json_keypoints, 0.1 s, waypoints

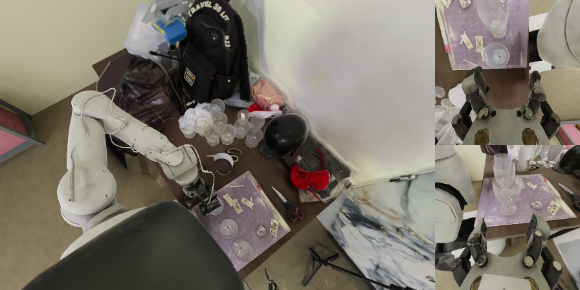R 166 -262 78, 25 93 -26, 97 -26 0, 88. L 199 81 165, -10 -49 -87, -98 17 1, 91. Camera 206 0 997, 22 24 -95, 74 -67 0
{"right": {"points": [136.1, -373.7, 108.7, 114.1, -247.6, 78.0, 218.8, -276.0, 77.8]}, "left": {"points": [210.8, 139.6, 269.4, 144.8, 90.5, 166.1, 253.7, 71.2, 164.9]}}

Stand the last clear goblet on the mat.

{"right": {"points": [135.9, -374.1, 108.4, 114.0, -247.7, 77.9, 219.4, -276.6, 78.1]}, "left": {"points": [209.8, 156.0, 282.1, 144.3, 107.2, 178.0, 254.1, 87.9, 177.7]}}
